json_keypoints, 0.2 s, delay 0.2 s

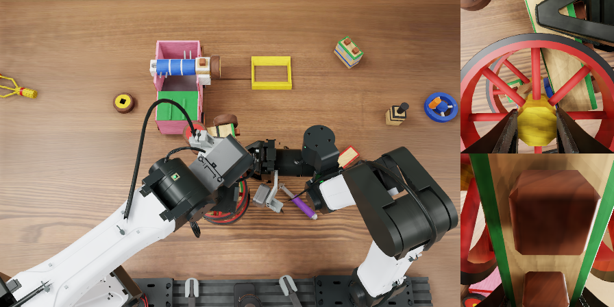R 264 20 129, 7 99 -10, 1 10 99, 31. L 195 50 172, 25 -15 -96, -16 -98 11, 28. Camera 20 23 905, 32 0 -95, -2 -100 -1
{"right": {"points": [255.2, -98.7, 141.5, 264.0, 17.8, 103.9, 264.3, 22.9, 154.9]}, "left": {"points": [164.1, 67.9, 286.6, 190.9, 26.7, 174.6, 198.3, 73.6, 169.3]}}

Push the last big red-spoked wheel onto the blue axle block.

{"right": {"points": [255.3, -98.8, 141.2, 264.5, 19.2, 119.1, 264.7, 21.2, 138.9]}, "left": {"points": [164.1, 67.6, 286.1, 188.7, 15.5, 175.2, 199.6, 84.3, 167.4]}}
